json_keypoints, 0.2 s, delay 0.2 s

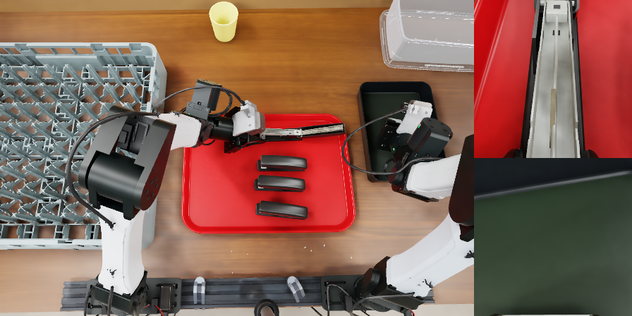R 399 -381 16, 80 -18 -57, -23 -97 -2, 39. L 371 -34 16, 2 -87 -49, -100 -2 0, 29. Camera 64 30 785, 31 0 -95, -2 -100 0
{"right": {"points": [303.3, -359.1, 85.2, 406.1, -352.3, 17.0, 392.4, -409.5, 16.0]}, "left": {"points": [368.7, 70.6, 74.5, 346.5, -34.8, 16.2, 395.3, -33.8, 16.2]}}

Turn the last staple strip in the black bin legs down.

{"right": {"points": [304.1, -359.4, 85.4, 408.1, -346.4, 17.2, 391.8, -415.5, 16.0]}, "left": {"points": [364.2, 68.9, 72.8, 355.3, -36.5, 15.2, 375.3, -36.1, 15.0]}}
